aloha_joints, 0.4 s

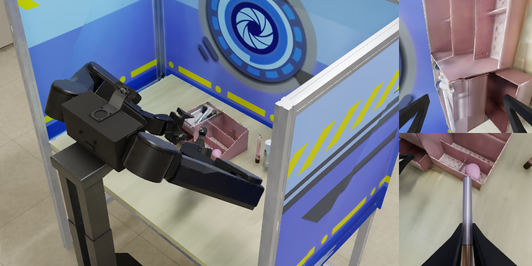R joints -50 25 93 -113 -56 -66 41, 404 -30 115, 60 26 -76, 40 -91 0, 12. L joints 62 -40 -109 89 -2 17 -40, 523 166 96, 86 -19 -47, -47 6 -88, 97. Camera -744 -1095 1513, 57 53 -63, 69 -73 0
[1.073, -0.696, -1.908, 1.560, -0.041, 0.304, -0.699, 0.97, -0.876, 0.441, 1.626, -1.975, -0.983, -1.149, 0.716, 0.12]

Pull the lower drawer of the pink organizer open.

[1.020, -0.790, -1.956, 1.729, -0.132, 0.352, -0.794, 0.97, -0.876, 0.441, 1.626, -1.975, -0.983, -1.149, 0.716, 0.05]
